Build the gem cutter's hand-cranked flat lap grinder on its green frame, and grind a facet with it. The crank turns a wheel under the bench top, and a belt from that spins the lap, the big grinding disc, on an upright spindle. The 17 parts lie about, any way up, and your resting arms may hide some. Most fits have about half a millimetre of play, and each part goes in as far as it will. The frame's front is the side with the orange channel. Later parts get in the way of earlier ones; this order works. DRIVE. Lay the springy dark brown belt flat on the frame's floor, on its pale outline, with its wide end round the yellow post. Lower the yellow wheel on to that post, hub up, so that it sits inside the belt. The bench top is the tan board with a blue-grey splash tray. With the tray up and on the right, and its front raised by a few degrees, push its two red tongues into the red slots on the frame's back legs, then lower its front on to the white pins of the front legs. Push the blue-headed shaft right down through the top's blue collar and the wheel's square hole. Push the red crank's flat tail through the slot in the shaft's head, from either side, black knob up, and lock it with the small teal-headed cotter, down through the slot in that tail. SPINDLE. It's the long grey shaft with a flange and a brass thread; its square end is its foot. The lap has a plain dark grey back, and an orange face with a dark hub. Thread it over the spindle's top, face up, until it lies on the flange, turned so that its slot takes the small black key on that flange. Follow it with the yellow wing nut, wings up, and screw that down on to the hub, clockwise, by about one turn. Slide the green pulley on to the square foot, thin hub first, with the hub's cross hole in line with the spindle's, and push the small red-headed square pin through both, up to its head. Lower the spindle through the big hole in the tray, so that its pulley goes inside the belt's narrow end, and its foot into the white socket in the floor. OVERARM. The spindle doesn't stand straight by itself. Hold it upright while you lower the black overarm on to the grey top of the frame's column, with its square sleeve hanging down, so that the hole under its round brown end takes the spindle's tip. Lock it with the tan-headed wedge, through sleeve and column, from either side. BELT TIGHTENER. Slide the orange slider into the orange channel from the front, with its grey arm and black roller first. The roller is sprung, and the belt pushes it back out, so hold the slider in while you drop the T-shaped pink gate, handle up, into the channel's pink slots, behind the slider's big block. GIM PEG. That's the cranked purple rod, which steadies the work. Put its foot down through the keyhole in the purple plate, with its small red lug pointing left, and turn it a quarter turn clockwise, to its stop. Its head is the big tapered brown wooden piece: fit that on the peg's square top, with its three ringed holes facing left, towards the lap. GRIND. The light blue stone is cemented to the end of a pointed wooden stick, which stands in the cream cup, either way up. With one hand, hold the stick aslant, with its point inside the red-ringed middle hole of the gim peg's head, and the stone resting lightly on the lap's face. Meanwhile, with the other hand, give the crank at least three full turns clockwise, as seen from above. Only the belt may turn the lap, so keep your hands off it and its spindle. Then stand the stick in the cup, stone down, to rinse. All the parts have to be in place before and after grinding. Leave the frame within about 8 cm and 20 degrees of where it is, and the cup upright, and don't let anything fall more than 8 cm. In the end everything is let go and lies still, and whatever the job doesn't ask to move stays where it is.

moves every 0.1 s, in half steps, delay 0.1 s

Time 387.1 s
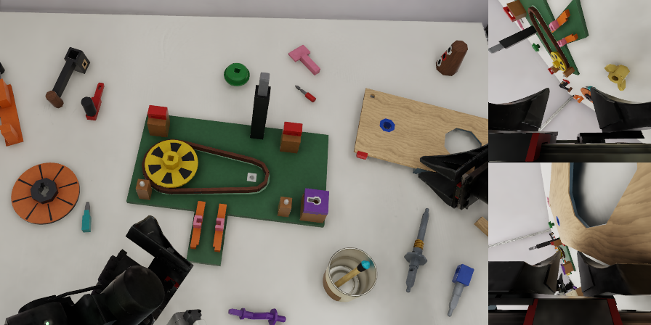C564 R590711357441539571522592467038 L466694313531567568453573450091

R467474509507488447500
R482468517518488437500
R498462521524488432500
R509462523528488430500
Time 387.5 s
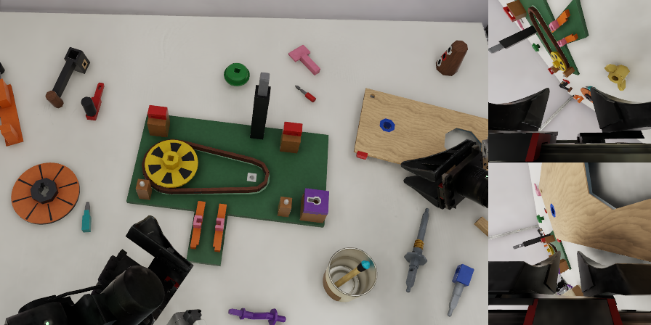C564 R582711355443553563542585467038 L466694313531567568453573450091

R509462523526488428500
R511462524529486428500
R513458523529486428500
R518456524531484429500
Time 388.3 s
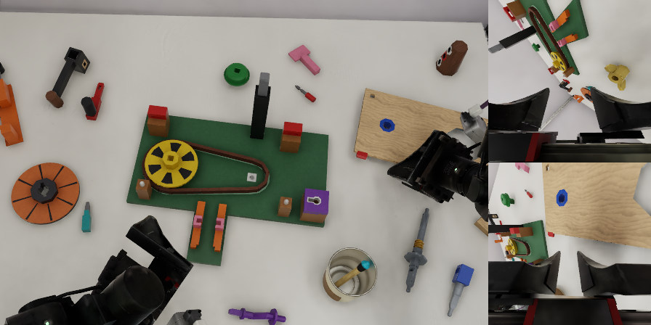C564 R579711352464572559584552488038 L466694313531567568453573450091

R529448524529484431500
R529446524529484431500
R529446524529484431500
R529446524528484432500
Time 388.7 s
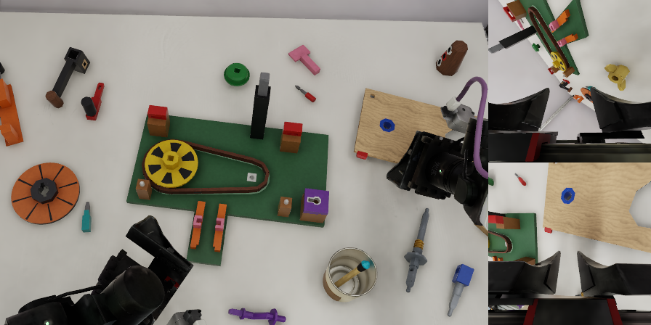C564 R580709352477577559596528501038 L466694313531567568453573450091

R529446524528484432500
R531446526527484434500
R531444526527484434500
R533440527527484434500
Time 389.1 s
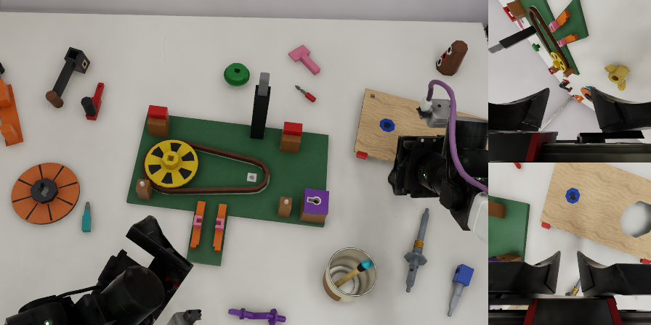C564 R581709351488580559599506513038 L466694313531567568453573450091

R532438528527486434500
R529436529527486434500
R528436531529486435500
R528436533529486435500
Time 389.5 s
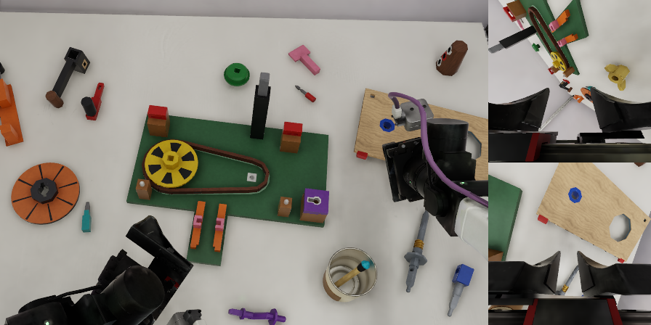C564 R582708350503580559593476527038 L466694313531567568453573450091

R528432538531486436500
R525428546533488436500
R520428549535488437500
R516434549534490438500
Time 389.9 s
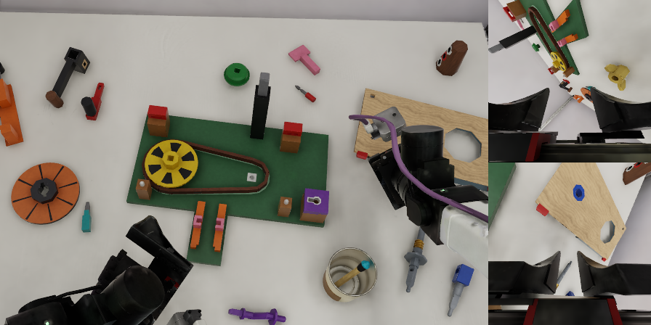C564 R583707350515578561581455537038 L466694313531567568453573450091

R514440548531490439500
R512450547529492438500
R509458544528494437500
R506464542528494440500
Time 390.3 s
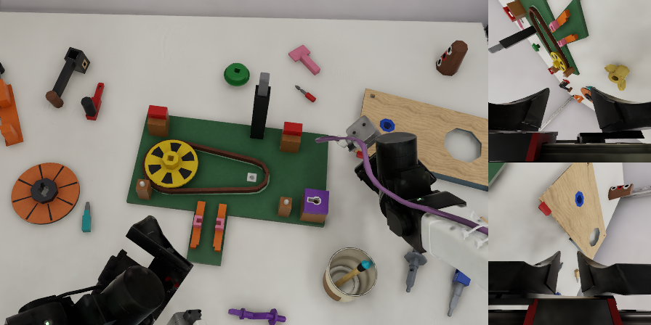C564 R583707352528570565561434545038 L466694313531567568453573450091

R501468542528496440500
R505458539531500458500
R508456539532504466500
R509452537534506477500
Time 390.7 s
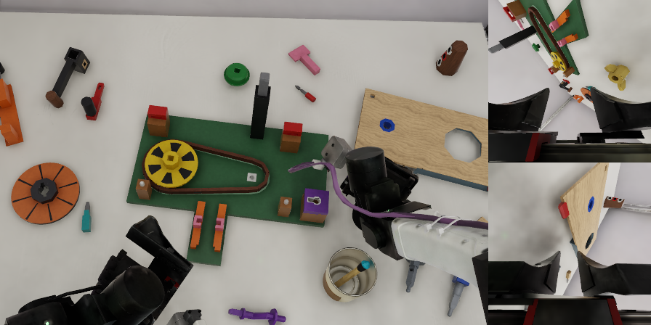C564 R582711353539563567537422551038 L466694313531567568453573450091

R507458536534508482500
R503464531530506484500
R502464530529506486500
R502462530529508488500
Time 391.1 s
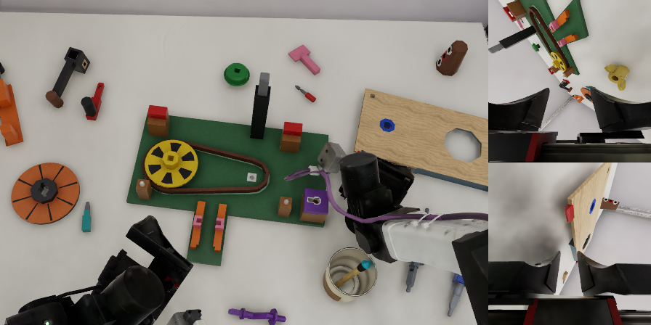C564 R583713354543557569528418550038 L466694313531567568453573450091

R500462529529508488500
R501462527528508490500
R501458524528508494500
R502460523526508498500
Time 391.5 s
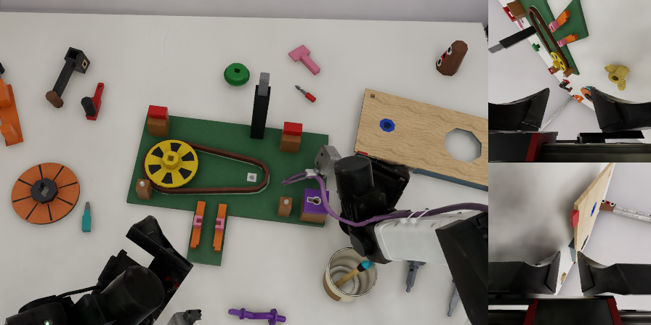C564 R583714355546553571522416549038 L466694313531567568453573450091

R501460520524508499500
R501460517523508501500
R501460517523508501500
R501460517523508501500
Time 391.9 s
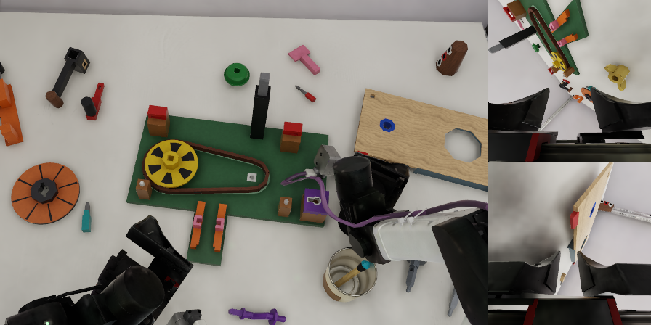C564 R583714356547552571521415548038 L466694313531567568453573450091

R501462517522508503500
R500466514518506502500
R499474512515504503500
R498480511511502502500
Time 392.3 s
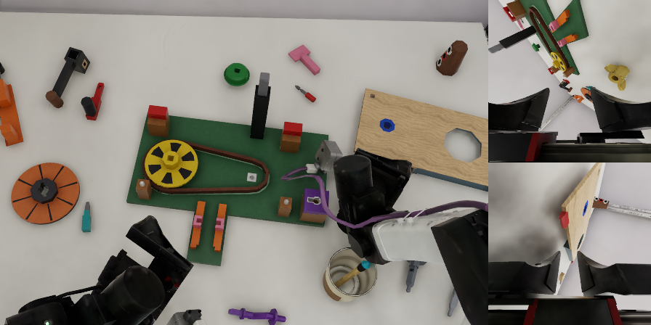C564 R583711357549547573522412542038 L466694313531567568453573450091

R496486509508500503500
R497492505
R498494503
R498496503
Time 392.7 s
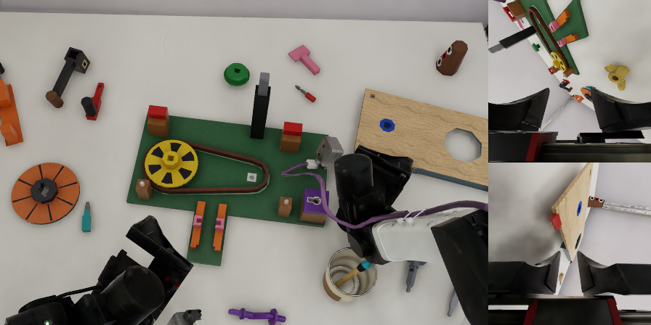C564 R583710358550545574523411539038 L466694313531567568453573450091

R499498502
R499496502
R499498502
hold
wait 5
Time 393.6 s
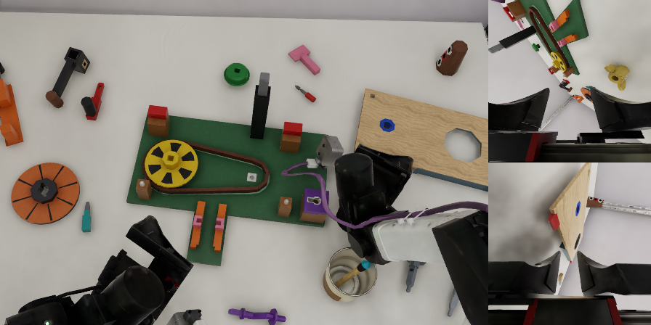C564 R583709358550544575523410538038 L466694313531567568453573450091

hold
hold
R507484507499502516500
R514466514498504532500
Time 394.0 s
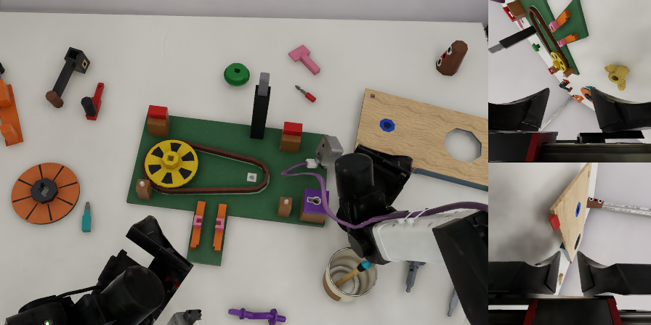C564 R583709358548545575523411539038 L466694313531567568453573450091

R518460517498506547500
R521466519498510554500
R514496507493510558500
R507524497486508558500
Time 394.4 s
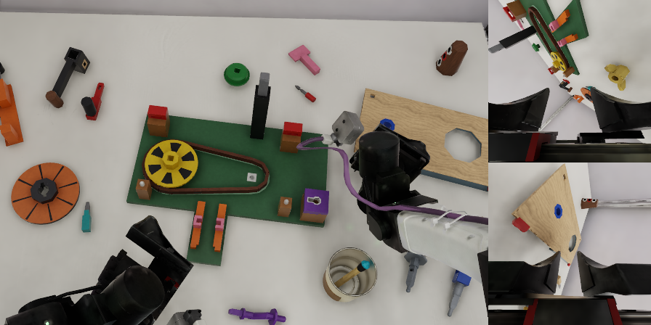C564 R586700362540552576544417534038 L466694313531567568453573450091

R504532491482508560500
R500524493486510560500
R497516493489512563500
R494514494491514564500
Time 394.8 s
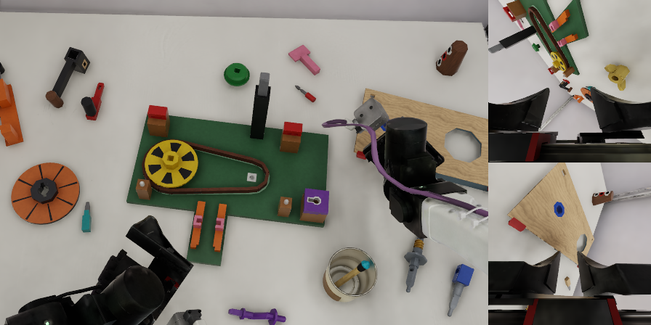C564 R588703361530564571563431536038 L466694313531567568453573450091

R491516492489514563500
R489516491489516563500
R487512491489516563500
R487510491489518563500
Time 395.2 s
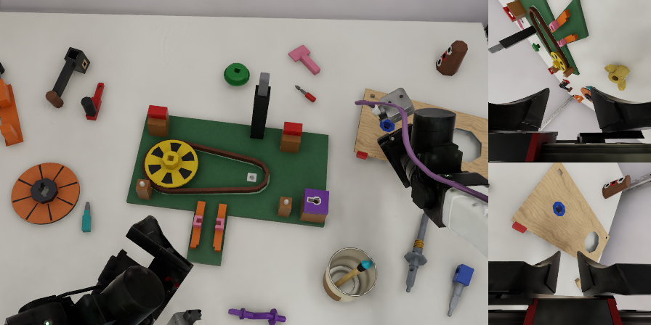C564 R589705360515574566583455532038 L466694313531567568453573450091

R486508493491518561500
R483506493492518562500
R483506493491518561500
R482504495489520563500
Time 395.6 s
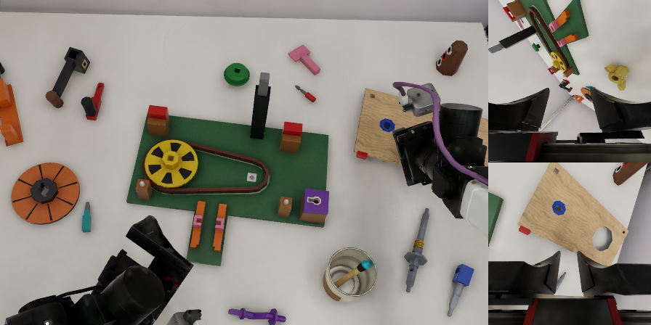C564 R589707358501578562595479524038 L466694313531567568453573450091

R482502498489520563500
R481504497489520563500
R479510496487520563500
R479514496484518564500
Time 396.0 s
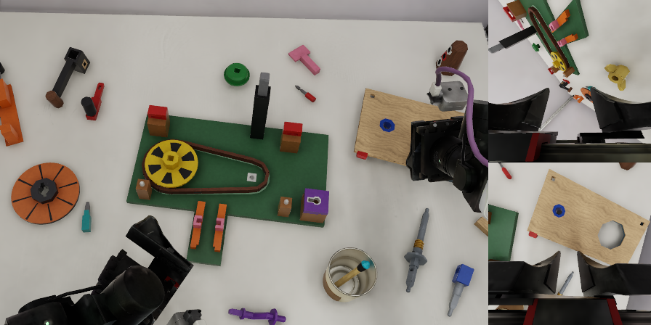C564 R589705358489578562599501515038 L466694313531567568453573450091

R481514497482518563500
R482516498482518563500
R483516496481518564500
R484514499481518564500
